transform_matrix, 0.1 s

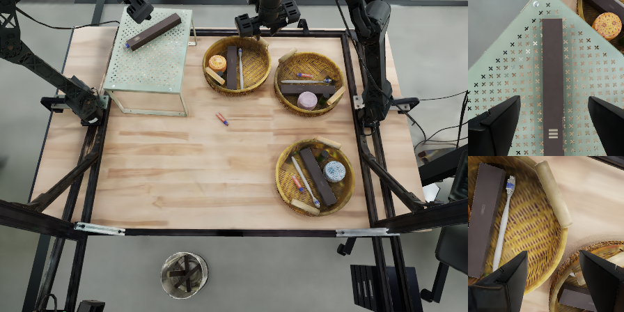R 225 -108 153, 13 1 -99, 31 -95 3, 42. L 223 253 247, 23 -28 -93, -79 -62 -1, 56. Camera -438 -11 854, 34 0 -94, 0 -100 0
right matrix: 0.942 0.311 0.125 0.225 0.313 -0.950 0.007 -0.108 0.121 0.033 -0.992 0.153; gripper: 0.042
left matrix: 0.575 -0.785 0.229 0.223 -0.734 -0.619 -0.280 0.253 0.362 -0.006 -0.932 0.247; gripper: 0.056

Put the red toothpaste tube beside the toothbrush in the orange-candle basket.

right matrix: 0.880 0.432 0.199 0.156 0.431 -0.901 0.049 -0.044 0.201 0.043 -0.979 0.131
left matrix: 0.575 -0.786 0.228 0.223 -0.734 -0.618 -0.281 0.252 0.362 -0.006 -0.932 0.247
